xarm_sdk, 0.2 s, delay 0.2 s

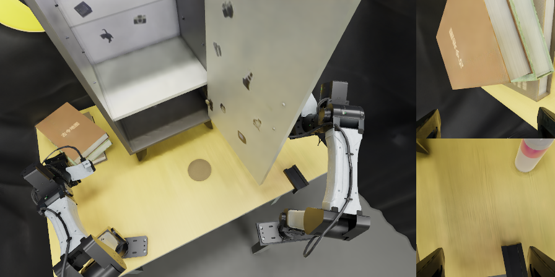R 280 -332 294, 48 17 -86, 19 -98 -9, 65. L 284 468 176, 81 22 -55, -53 -14 -84, 75. Camera -122 -19 971, 50 -3 -87, -10 -100 -2
right.set_servo_cartesian([279.6, -332.2, 294.1, -174.0, -29.9, 7.8])
right.set_gripper_position(560)
left.set_servo_cartesian([284.3, 468.1, 176.5, -123.2, 0.1, -74.6])
left.set_gripper_position(649)

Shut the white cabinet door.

right.set_servo_cartesian([289.2, -293.5, 294.3, -169.8, -41.1, 25.5])
right.set_gripper_position(260)
left.set_servo_cartesian([284.7, 468.4, 177.1, -123.0, 0.2, -74.6])
left.set_gripper_position(637)
